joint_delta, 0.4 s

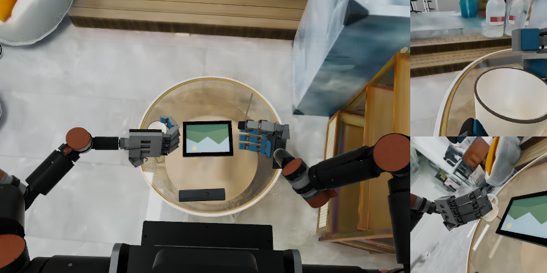R joints 1 88 125 96 34 -49 45, 489 -108 202, 11 99 2, -1 -1 100, 138, tips -101 -34 149, -161 -197 130, -132 -215 128, -105 -236 123. L joints -134 -62 -37 78 61 49 138, 530 213 71, 85 14 -51, 30 -92 25, 54, tips -100 55 141, -114 139 143, -82 147 140, -41 136 123. Camera 57 -5 1236, 37 2 -93, 3 -100 -1

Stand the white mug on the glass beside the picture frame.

R500500500500500500500503t500499500i500500500m500500500r500500500 L502504502507501492497510t500501500i500500500m499501500r489521511
